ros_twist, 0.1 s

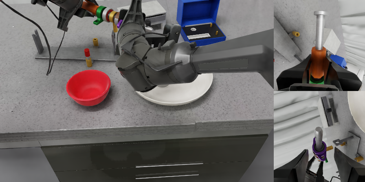R 396 -29 151, 97 8 -24, -26 19 -95, 53. L 500 69 147, 56 -43 -71, 56 -43 71, 24. Camera -133 -34 480, 69 -1 -72, -4 -100 -2

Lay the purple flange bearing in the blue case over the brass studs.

right_twist: {linear: {x: 0.033, y: 0.006, z: -0.007}, angular: {x: 0.00, y: 0.00, z: 0.00}}
right_gripper: {position: 0.054}
left_twist: {linear: {x: 0.000, y: 0.000, z: 0.000}, angular: {x: 0.00, y: 0.00, z: 0.00}}
left_gripper: {position: 0.000}
